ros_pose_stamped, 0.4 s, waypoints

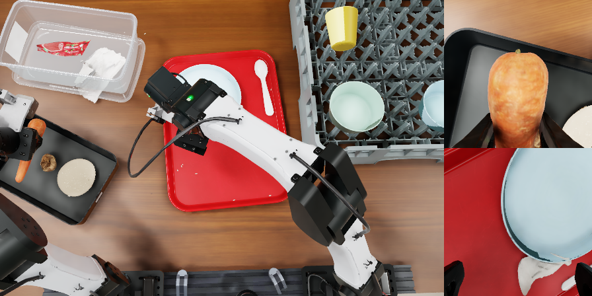R 347 61 106, 30 -4 -95, 88 -37 29, 82. L 324 450 82, 33 -7 -94, -25 -97 -1, 33. Camera 43 32 891, 30 -2 -95, -3 -100 1
right_pose: {position: {x: 0.3469, y: 0.0611, z: 0.1060}, orientation: {x: 0.820, y: 0.552, z: 0.115, w: 0.102}}
right_gripper: {position: 0.0817}
left_pose: {position: {x: 0.3245, y: 0.4495, z: 0.0821}, orientation: {x: 0.977, y: -0.126, z: 0.173, w: 0.016}}
left_gripper: {position: 0.0331}

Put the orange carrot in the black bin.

right_pose: {position: {x: 0.3413, y: 0.0795, z: 0.1084}, orientation: {x: 0.798, y: 0.579, z: 0.112, w: 0.125}}
left_pose: {position: {x: 0.3276, y: 0.4773, z: 0.0913}, orientation: {x: 0.980, y: -0.093, z: 0.177, w: 0.010}}
left_gripper: {position: 0.0000}
